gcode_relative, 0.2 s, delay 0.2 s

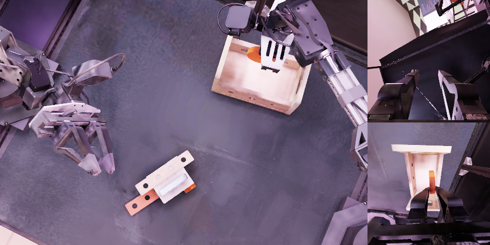R 299 -67 146, -5 9 -99, 98 20 -3, 13. L -97 96 431, -38 -91 18, 32 -31 -90, 33. Camera -109 -52 1212, 16 8 -98, 43 -91 0

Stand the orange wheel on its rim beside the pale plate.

T1 G91 G1 X-17.0 Y7.8 Z19.2 A1.8 B0.6 C3.2 S0.4
T2 G91 G1 X0.0 Y0.0 Z0.0 A0.0 B0.0 C0.0 S34.0
